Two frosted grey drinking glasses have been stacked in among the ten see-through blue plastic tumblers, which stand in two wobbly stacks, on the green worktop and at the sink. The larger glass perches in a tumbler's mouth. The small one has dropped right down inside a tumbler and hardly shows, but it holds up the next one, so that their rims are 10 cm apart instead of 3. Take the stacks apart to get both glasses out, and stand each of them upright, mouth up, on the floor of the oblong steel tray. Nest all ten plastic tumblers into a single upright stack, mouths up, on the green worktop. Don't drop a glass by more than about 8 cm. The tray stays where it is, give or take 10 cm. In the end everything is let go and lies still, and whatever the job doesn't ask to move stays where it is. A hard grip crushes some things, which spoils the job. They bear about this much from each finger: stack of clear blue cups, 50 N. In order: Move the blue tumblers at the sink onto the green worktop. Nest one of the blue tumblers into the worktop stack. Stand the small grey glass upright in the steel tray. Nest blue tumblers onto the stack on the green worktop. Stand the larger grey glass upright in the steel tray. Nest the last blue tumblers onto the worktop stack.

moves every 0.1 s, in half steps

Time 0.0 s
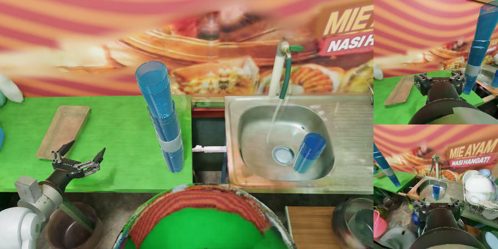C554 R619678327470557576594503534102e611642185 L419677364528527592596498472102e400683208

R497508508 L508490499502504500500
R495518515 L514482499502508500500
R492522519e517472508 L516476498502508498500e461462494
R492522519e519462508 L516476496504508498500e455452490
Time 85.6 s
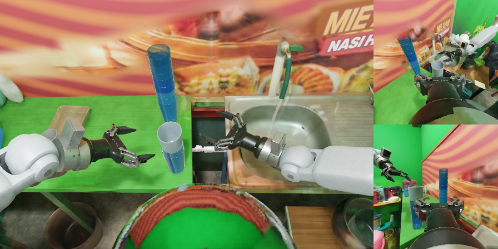C554 R503687385415501553553500585100e624629306 L463671358566557549560501420101e364597252

R505516471
R502512480
R498510480500498500500
R493508475e507512491
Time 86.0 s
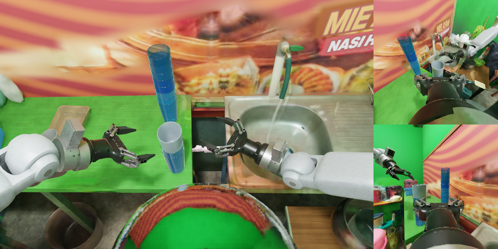C554 R503689381415501552552500585100e625630305 L463671358566557549560501420101e364597252

R493512473e507514489
R493510473498498502500
R493510473
R493510473
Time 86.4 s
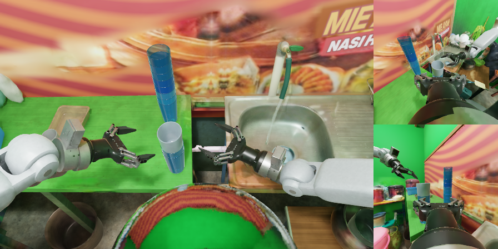C554 R502691376414501552552500586100e626632304 L463671358566557549560501420101e364597252

R491512471
R494508478
R492508479500498500500
R490508479
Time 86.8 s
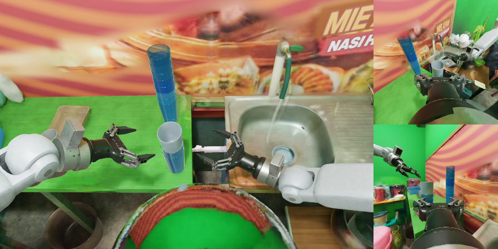C554 R500693371414501551551500586100e626633303 L463671358566557549560501420101e364597252

R488508475
R488506477
R488506479498498502500
R490506481
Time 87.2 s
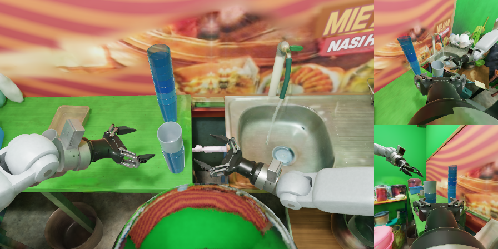C554 R498694368414500551551500586100e626634304 L463671358566557549560501420101e364597252

R490506483e493496509
R490504485e493496511
R490502485502498500500
R493500489
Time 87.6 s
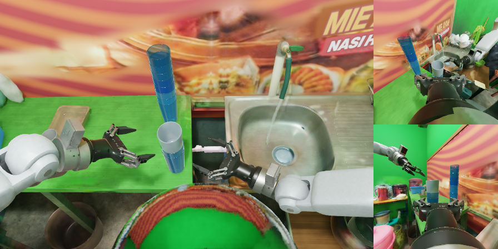C554 R496695365414500550550500586100e625634305 L463671358566557549560501420101e364597252

R495502492
R495502492
R495504490
R493504489
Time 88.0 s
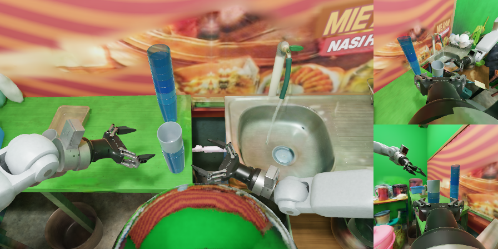C554 R496695364414500550550499586100e625635305 L463671358566557549560501420101e364597252

R493504489
R493504489498498500500
R495504488
R495504490
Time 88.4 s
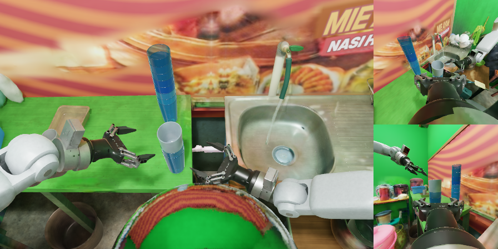C554 R495695362413500550550500587100e624635305 L463671358566557549560501420101e364597252

R495504490e493496509
R493504491e493496511
R493500489
R495500492
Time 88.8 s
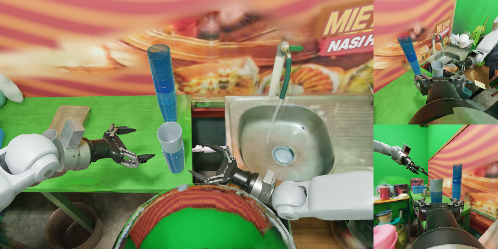C554 R494696360413500550550500587100e624635306 L463671358566557549560501420101e364597252

R498500496
hold
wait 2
R490502505500498500495 L509506505500500498495
R481502510500498498495 L515512513500500498495
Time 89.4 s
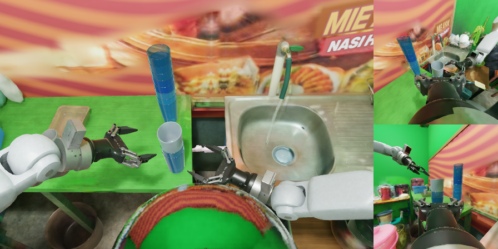C554 R492696360413501549549500587098e623635307 L464672359566557549559500419099e363599253

R479500514 L515516515
R477498516500502498500 L514514517
R478498520 L516516517
R476498518500500498500 L518516516
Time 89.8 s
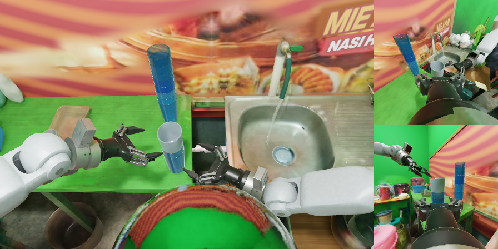C554 R487697362413502549549500587096e620635311 L468675362566557549559500419097e360612258

R478500518 L518516516
R478498518500500496500 L518514518
R482498518 L514512517
R480494518 L516510517
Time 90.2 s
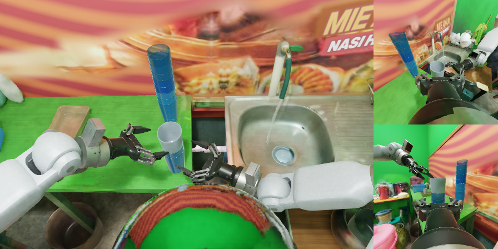C554 R483697365413504548549500587096e616635314 L472679364566557549559500419097e360634262

R478498518500500498500 L516512517
R478500518e476490522 L520514516
R478498518500500498500e476488522 L518514516e509526525
R478500518498502496500 L518516516e507510527
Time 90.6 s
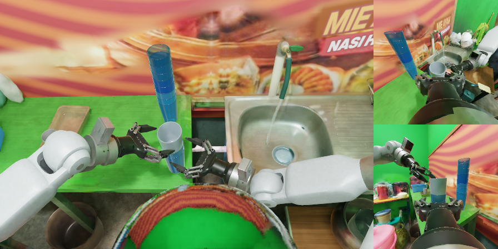C554 R478697368413506548549501587096e612634318 L476682367566557549559500419097e362646267

R478500520 L518516516
R476494518 L518518516
R478496520500500498500 L516518517
R478500518 L516518517e507506525
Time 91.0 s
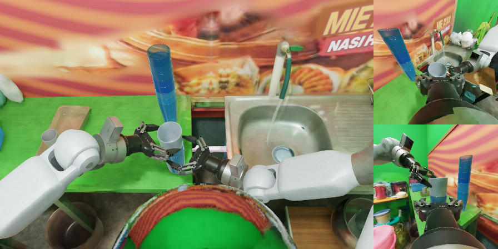C554 R474697370413508549549501587096e608634321 L480685370566557549559500419097e364649271

R481496516 L512514515
R491498511500500498460e487490509 L505508508500498500460
R499500506500500498460e493490507 L498502504500498500460
R502498504502500498468 L500502500500500500468
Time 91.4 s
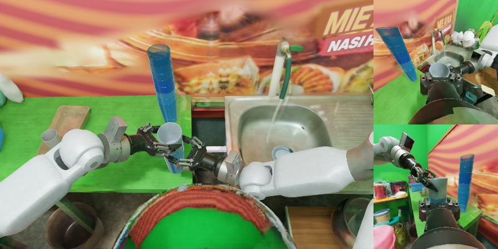C554 R472697372413509548549501587072e606633323 L481686372566557550560501420072e365650273

R502500502502500500483 L500500498498502500484
R500500504500500500483 L500500498498500500484
R500500504500502500483 L500500500500500500484
L500488500
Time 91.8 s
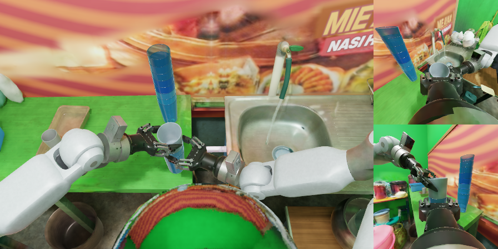C554 R472697372413509549549500587071e606633323 L480686372566557549560500420072e365649274

L500476498
L502476500
R504504504 L504470500
R504508504 L506462499e495468507
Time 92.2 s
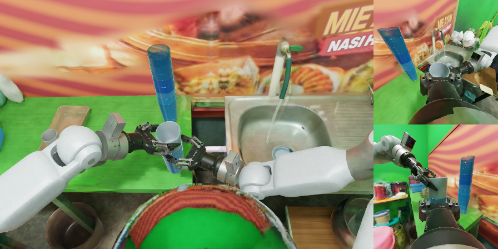C554 R471695371413508548548500588071e606633323 L480684371565559549560500420072e364645274

R506510503 L506458501
R506512503 L506456501
L498468502
L496466504
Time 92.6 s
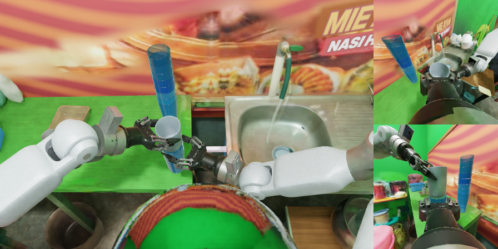C554 R472697372413509549549500587071e606633323 L481676371566557548559500420072e363640275

R500500500500500500521 L492468505
R500500500500500500521 L486470505502496500490
R500500500500500500517 L486470505
R500500500500500500505 L480480504500496500490
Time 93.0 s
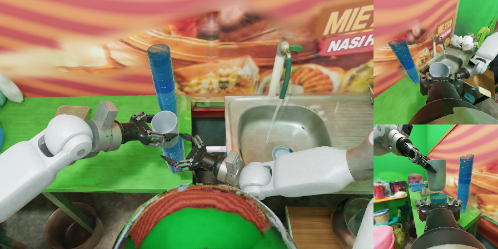C554 R472697372413509549549500587090e606633323 L478671372565557550561500421072e362635274

L474488505
L469494507500494500490
L467492511502492500490
L475492509
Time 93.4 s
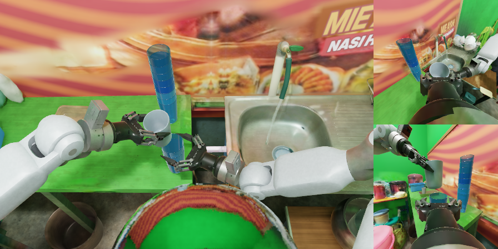C554 R472697372413509549549500587091e606633323 L472671372563558552564500423072e360632270

R500508500 L477492506502496500490
R500514500498500498500 L473494509
R500516500e491494507 L469494511502494500490
R498516498500498496500 L467494513502492500490
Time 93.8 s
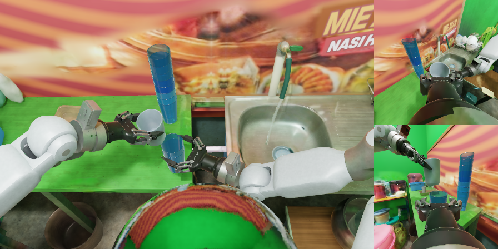C554 R472699372413510549549501587091e605633323 L467670373562558554566500425072e360629266

R498514500 L469496509500494500490
R500508502500500498500 L477496508
R500512500498500496500 L475494510502494498490
R498518498 L471494511502494498490
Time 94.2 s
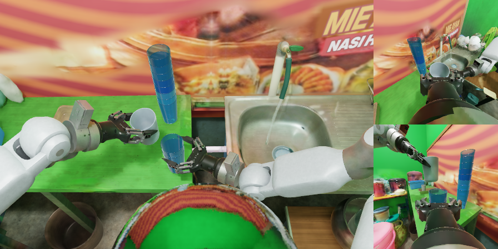C554 R472702372414513549549500587091e604633324 L462670374560557556568500427072e359627262

R498518498498498496500 L467498509500494500490
R498518500 L469498511500494500490
R500518500500500496500 L467498513502492500490
R498518498 L471496511502494500490
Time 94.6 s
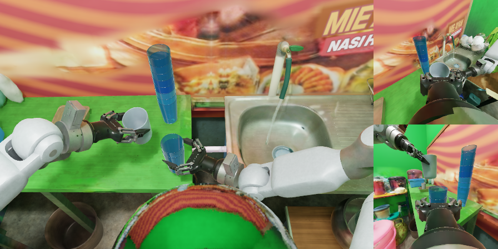C554 R472705372414515549549500587091e603633325 L457671375558557558571500429072e359625259

R498510498500500498464 L471498511500494500490
R500504498500500500464 L469496513
R500500498500498500473 L467498513502494500490
R498500498500498500484e494492505 L465498515502492500490
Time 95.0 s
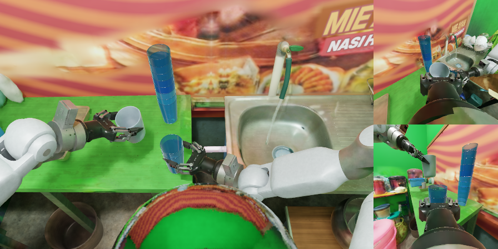C554 R472706372414516548549500587071e603634325 L451671377556558560573500431072e359623256

R500500500500500500484 L469498513500494500490
R500500502500500500484 L473496513502494498490
L469498515502494500490
L467500515500494500490
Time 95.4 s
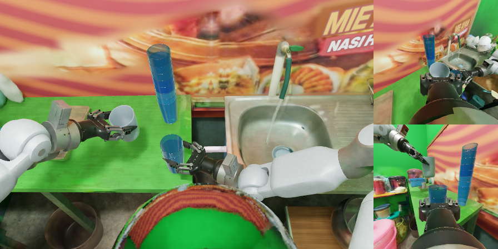C554 R472706372414516548549500587071e602633325 L446671378554557561575500434072e359621254

L468498517500494500490
L468498517502492500490
L467498515502494500490
L471500513500494500490
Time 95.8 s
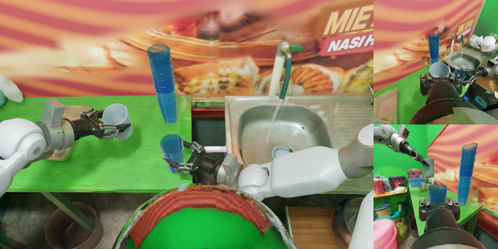C554 R472706372414516548549500587071e602633325 L441672381552557563577500437072e359621253

L470498517500494500490
L470500517502494500490
L466500517502494500490
L468500517500494500490
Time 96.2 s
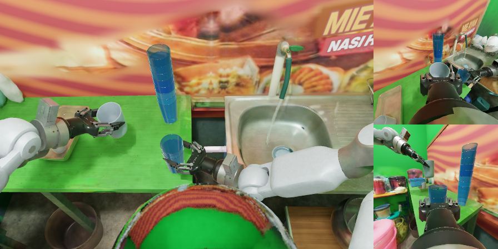C554 R472706372414516548549500587071e602633325 L436673383550557565579500439072e359620253

L468498517500492500490
L471498515502494500490
R500494500 L473498515502494500490
R500486500 L470500519500494500490
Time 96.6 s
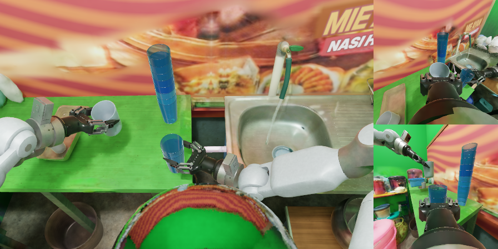C554 R472706372414516548549500587071e602632325 L431673385547557567582500442072e359620252

R498480498 L468500519500494500490
R498480496 L468500519502494500490
R498478496 L470500519502494500490
R498478498 L472500517502494500490
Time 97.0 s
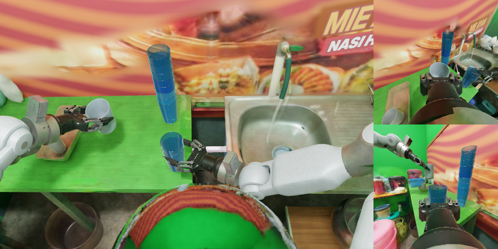C554 R472703372414516548549500587071e603630325 L425674388545557568584500445072e359620253

R496472498 L474498517502494500490e500490504
R496468500500502500490 L474498517
R496462500 L472496519502494500490
R496462498 L472498521502492500490
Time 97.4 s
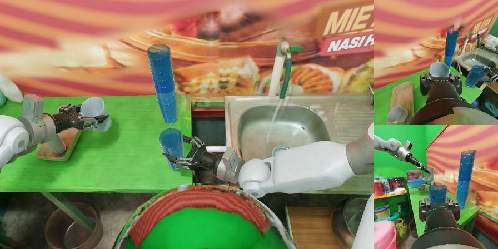C554 R472698373415517549550500587071e604627324 L421675391543557570585500448072e359619253

R498462498 L476498518
R498462498 L474498519500496500490
R496466498 L475498516500494500490
R496468500 L479496516
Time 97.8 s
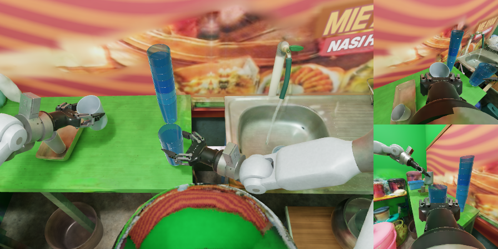C554 R472693373415517549550500586071e606623323 L417676393541558571587500450072e359620254

R496466502502500502490 L479496514502496500490
R496464504 L475498516502494500490
R496464504 L475498516
R496464504500502502490 L477498516502496500490
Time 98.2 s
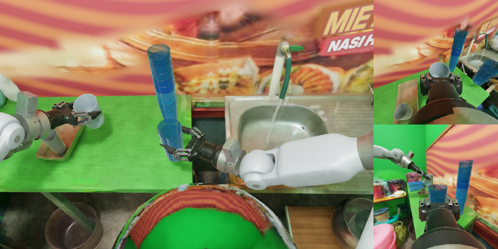C554 R472687375415516550551500586071e607620322 L413676396539558572588500452072e359621255

R496462502 L477498516502494500490
R496464500 L477498516
R496464502 L479498514500496500490
R496464504 L477498514502494500490
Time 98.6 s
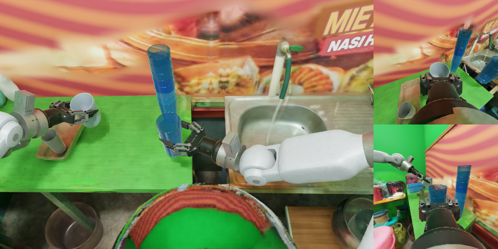C554 R472681376415516551552500586071e608617321 L410677398537558573589500455072e359622256

R494464505e511494491 L477496516
R495464507e511496491 L477498514500496500490
R497464506 L475498516500496500490
R496464504500502502490 L475494516502494500490
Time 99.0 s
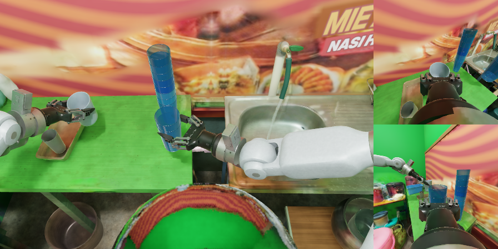C554 R472676378416516551552500585071e610616320 L406678400535558573590500457072e359622257

R496462504 L475494516502494500490
R494464505 L477494516
R497466506 L479496516502496500490
R497466506 L475494516502494500490
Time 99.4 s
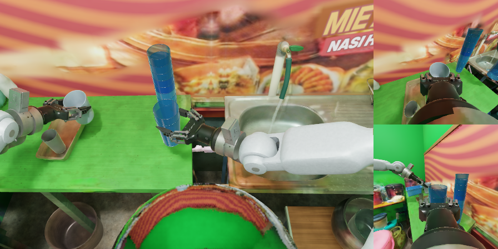C554 R471670379416516552552501585071e610613319 L402679402533558574591500459072e359623258

R497464506 L477494516
R496462504 L477496516502496500490
R496462504502502500490 L475494516502494500490
R496464504 L477494516502494500490
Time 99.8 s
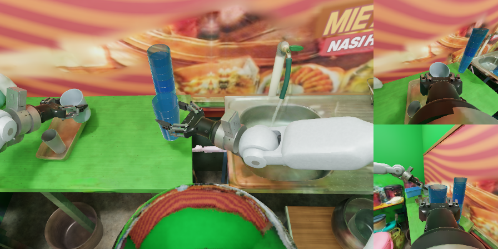C554 R471664381417516553553500584071e611610318 L399679405531558575592500462072e359624259

R494464503 L477494516
R496464504 L475494516502496500490
R496466504e507498493 L475494514502494500490
R497466506e507498493 L477494514502494500490
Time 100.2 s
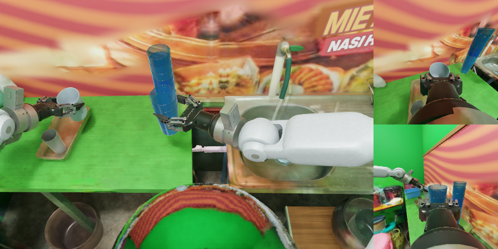C554 R470659382417516553553500585071e611608317 L395680407529558576593500464072e359626260

R497466506 L479496516
R499464508500502502490 L477496516502496500490
R499462510 L474494517502494500490
R499464508 L475494516502494500490
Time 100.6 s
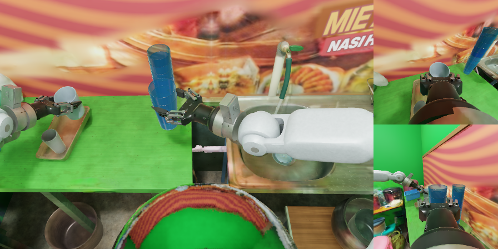C554 R470653384417516553554501584071e612606316 L392681409528558577594500466072e359627262

R497464508 L475494516
R499462510 L475494514502494500490
R499464508 L475494514502494500490
R499466508502502502490 L479496514
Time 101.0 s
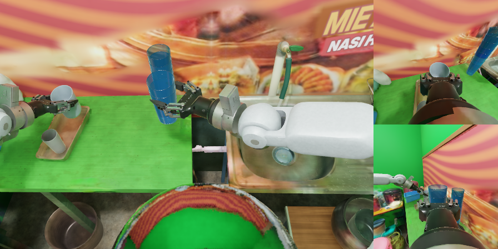C554 R470647385417516553554501584071e612604315 L388682411526557578595500469072e359628263

R499466510 L479496516500496500490
R497464508 L475496516502494500490
R497462508 L477494516
R497464508 L475498514502494500490
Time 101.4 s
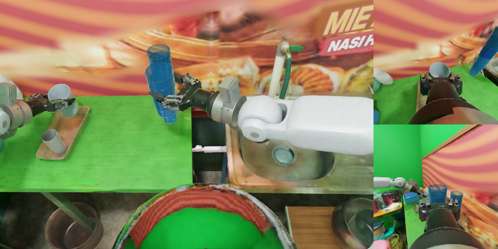C554 R470642387417516554555501584071e612601314 L384682413524557578596500471072e360630264

R497464508 L475500514
R497464508502502500490 L479500514500496500490e503518508
R497464508 L477498514e503518508
R497466506 L479498514502496500490
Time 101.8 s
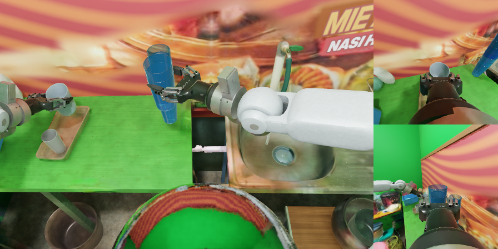C554 R470636389418516555556500583071e612599314 L381684416522558579596500473072e360632266

R499466508 L477502512502494500490
R497464508 L479504512
R497462508 L479504512502496500490
R497464508e500500500 L477504512
